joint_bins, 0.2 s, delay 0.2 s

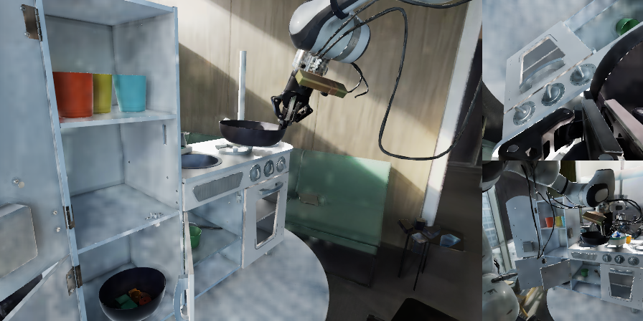R joints -10 -8 -8 -119 12 130 3, 576 -150 555, 32 9 -94, 43 87 23, 5. Camera 56 490 677, 71 -66 -26, -67 -74 4

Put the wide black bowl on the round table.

125 123 122 120 129 129 116 0
